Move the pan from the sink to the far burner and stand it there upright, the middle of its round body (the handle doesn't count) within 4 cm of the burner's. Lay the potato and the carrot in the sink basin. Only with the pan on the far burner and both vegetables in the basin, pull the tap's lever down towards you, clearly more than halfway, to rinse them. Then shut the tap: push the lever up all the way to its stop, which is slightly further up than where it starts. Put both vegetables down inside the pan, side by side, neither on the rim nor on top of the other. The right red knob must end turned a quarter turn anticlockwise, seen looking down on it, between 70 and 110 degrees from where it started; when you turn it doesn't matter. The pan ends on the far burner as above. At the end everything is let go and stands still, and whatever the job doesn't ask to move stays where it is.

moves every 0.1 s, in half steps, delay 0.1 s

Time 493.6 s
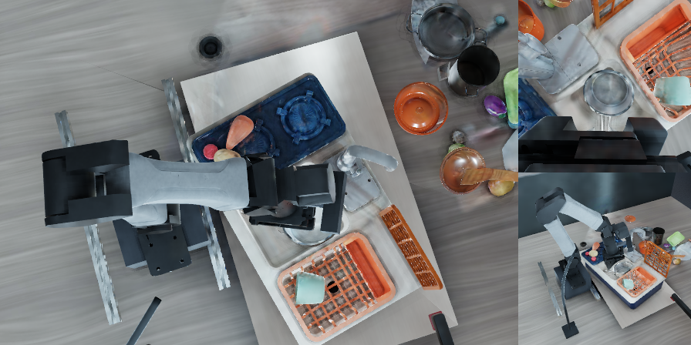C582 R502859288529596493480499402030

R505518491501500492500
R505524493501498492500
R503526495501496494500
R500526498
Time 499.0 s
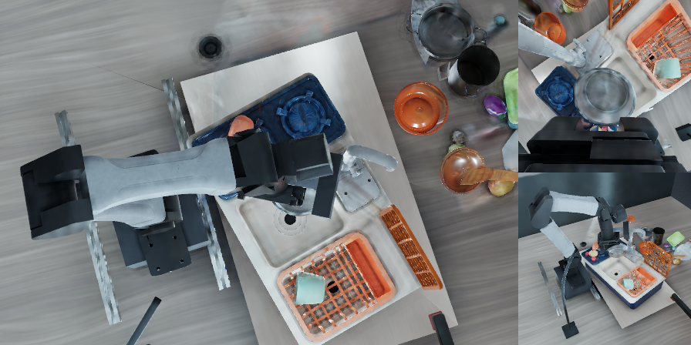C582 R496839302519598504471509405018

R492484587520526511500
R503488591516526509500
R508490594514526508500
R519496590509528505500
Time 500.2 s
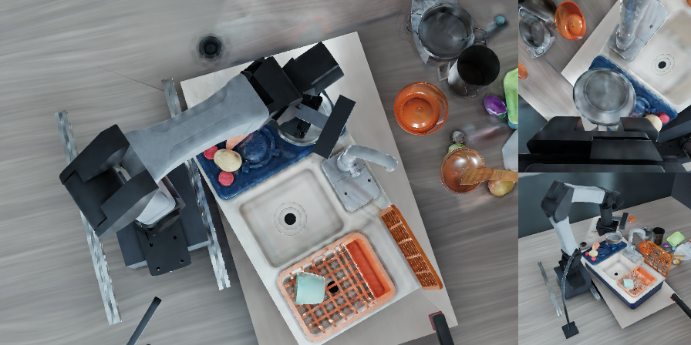C582 R500839331514598511450517415018

R509510517498506498500
R508512513
R506514509
R503514506
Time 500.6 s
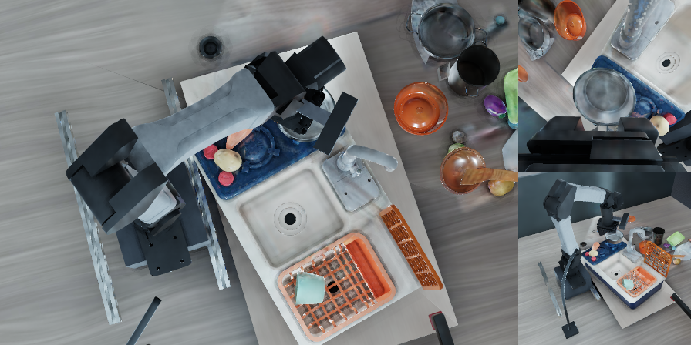C582 R501840333514598511448517416018

R498514502
R496512499
R496512499
R496512499
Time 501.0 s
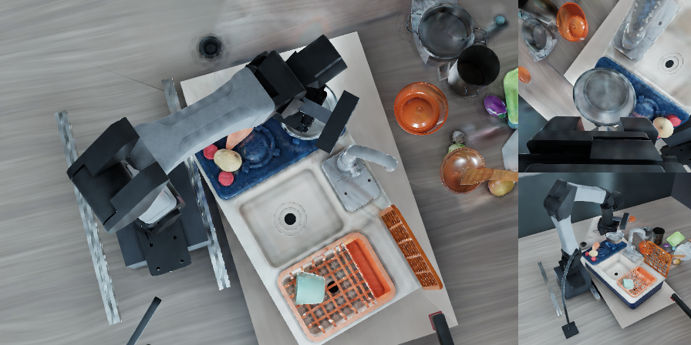C582 R502840333515598511448518416018

R496512499
R493510497
R493510495
R493510495
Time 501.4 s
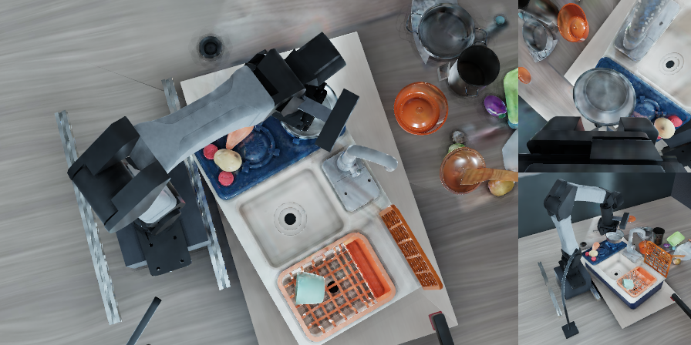C582 R502841334516598511448517416018

R493508495
R495504497
hold
hold
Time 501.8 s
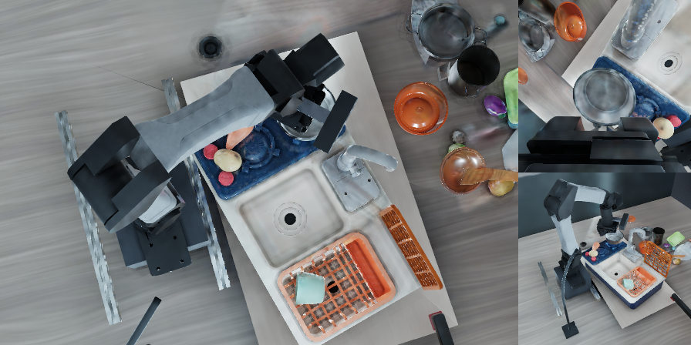C582 R501842333515598510448516416018

hold
R498504500
R496508501
R496516503500496500500
R494522503
R494524503500494500500
R494524499
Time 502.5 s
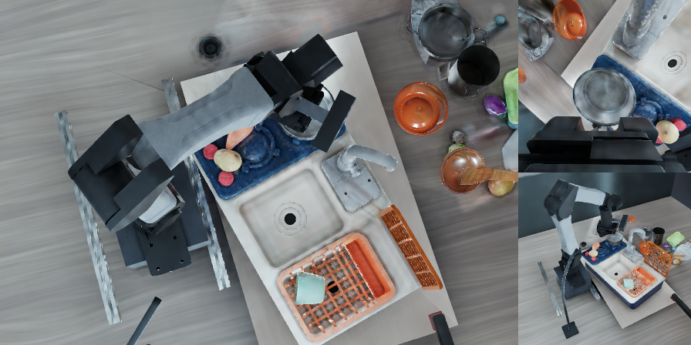C582 R501845333515598510449517416018

R496518501
R498510500
R498504500
R498504498
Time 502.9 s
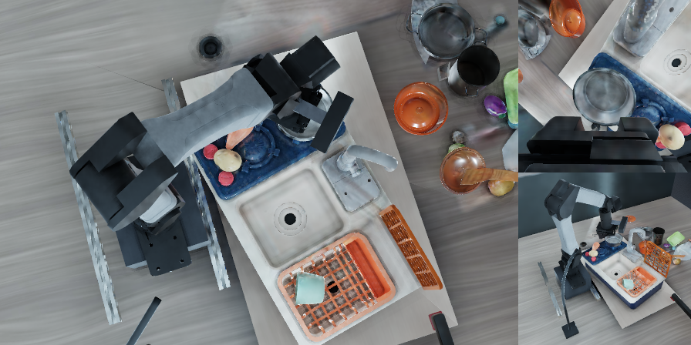C582 R501847334515598510449517416018

R498504498
R498504498
R498504498
R498504498
R498504498
R498504498
R498504498
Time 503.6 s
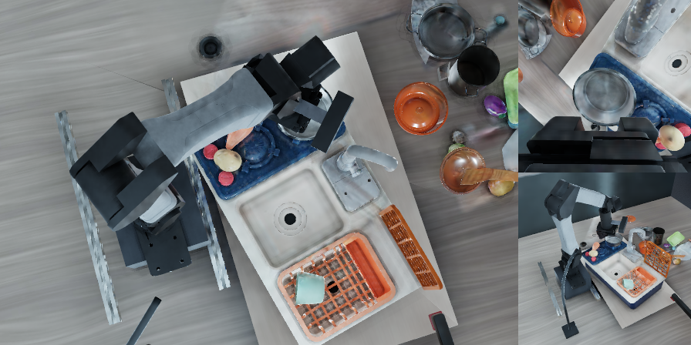C582 R501847334516598511450517415018

R498504498
hold
hold
R498500498498500502506
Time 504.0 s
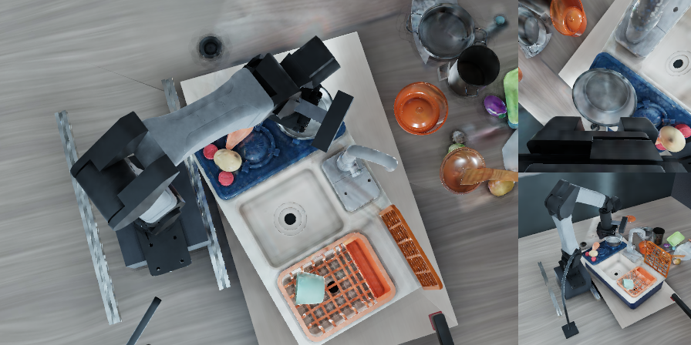C582 R500847334515598511451517415018

R498500498500502500506
R500498500500502500505
R502494502
R507490503
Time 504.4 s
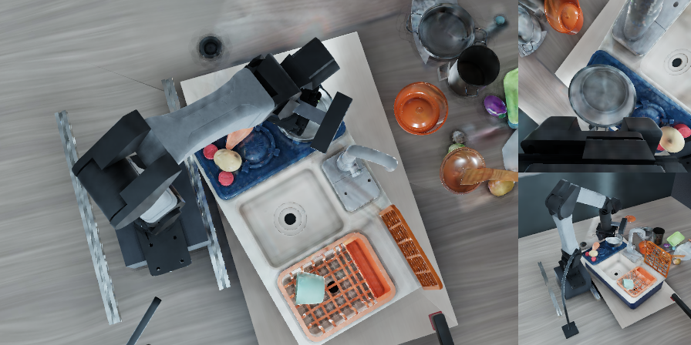C582 R500849333514599510450515415023

R505490503
R505492503502500498513
R507492505502500498513
R507492505502500498505
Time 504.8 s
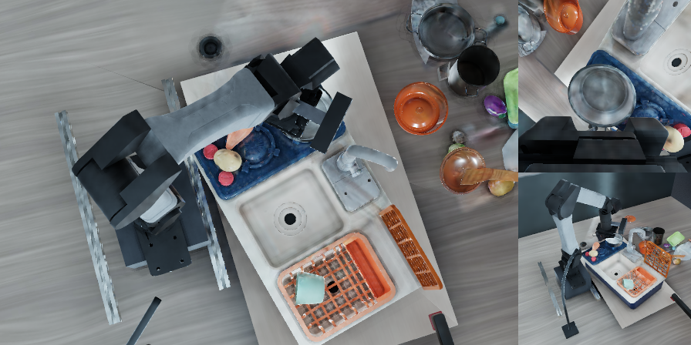C582 R499849333514599509450515415039

R507492505
R507492505
R507492505
R507492505
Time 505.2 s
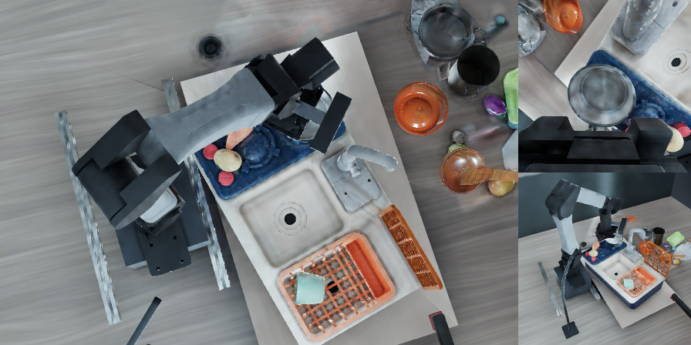C582 R500848333514599509450515415036

R505494503
R502496502
hold
hold
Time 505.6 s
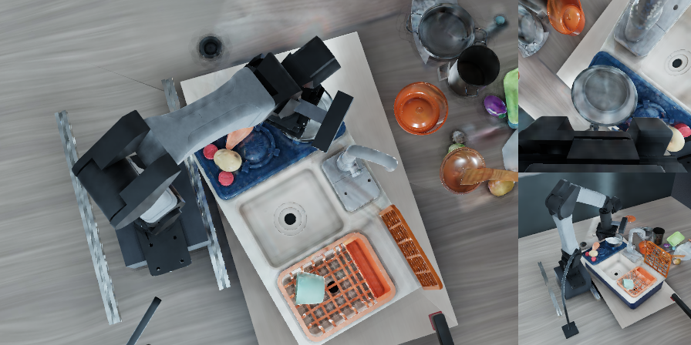C582 R500848333514598510450516415036

R500490500
R500482498
R497460492501494496500
R496444489501488494500
R493446481500468488506
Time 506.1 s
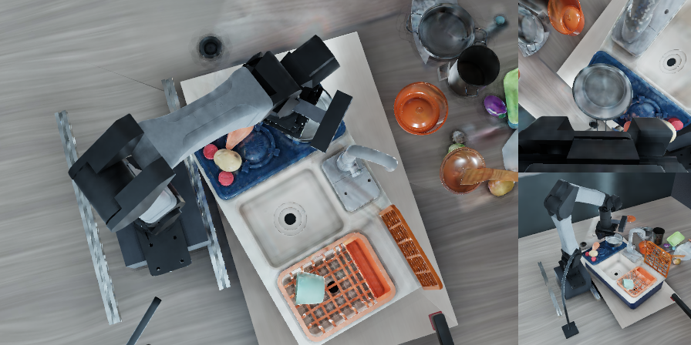C582 R499844332513599509451515414036

R492458475499448482506
R481480463494424477508
R476494455489406473505
R471506448487394472509
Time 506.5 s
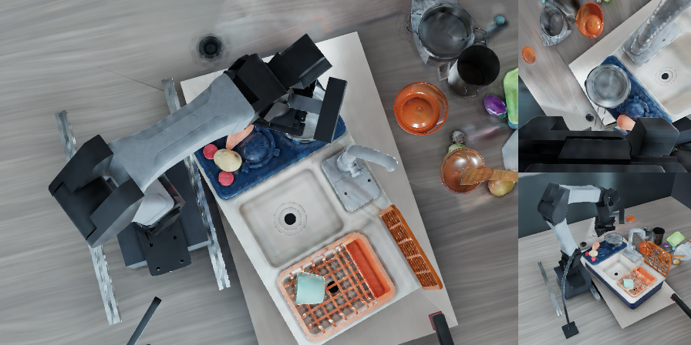C582 R497834329523596516481521404046

R462522444483388472506
R460526444481388475500
R461526448481388475500
R466528453482396477500
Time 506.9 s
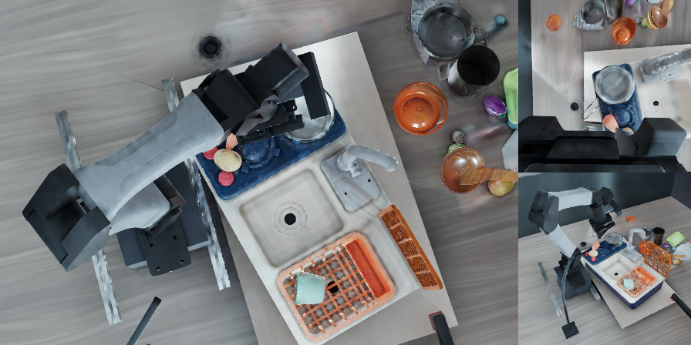C582 R493834321528593523528515405052

R466532457484402478500
R472534468485424486500
R478534477489442494500
R482532487492464501500
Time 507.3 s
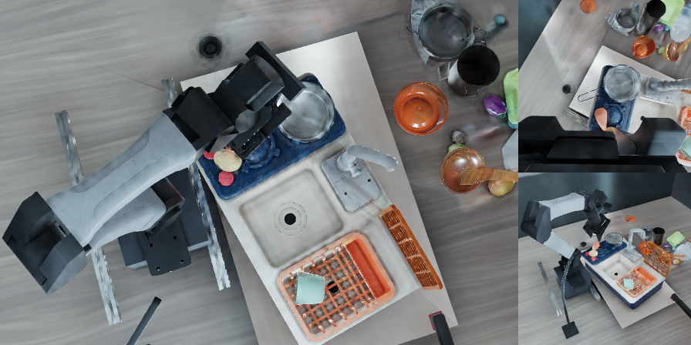C582 R490835315530591530569502427052

R484530491495478505500
R485526494497486507500
R485526496497492507500
R485526494497494507500
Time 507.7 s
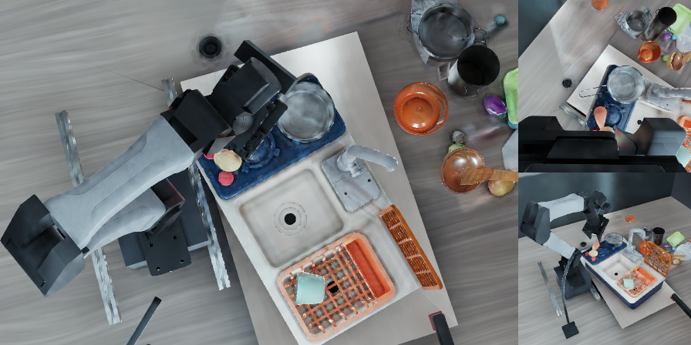C582 R489836314529591531574500433052

R485526494497496507500
R487520496497496507500
R494510499
R498504502
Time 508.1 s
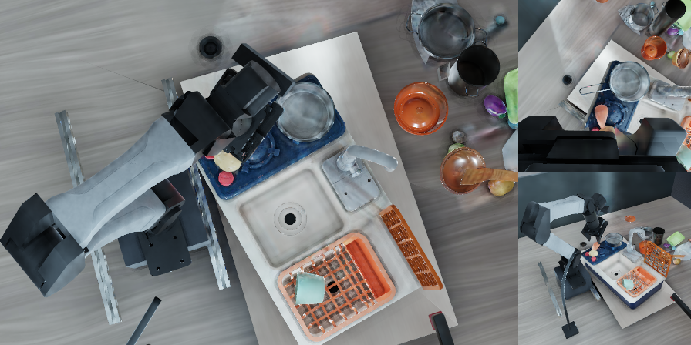C582 R488838313526592531575501434052

R498504500
hold
hold
hold
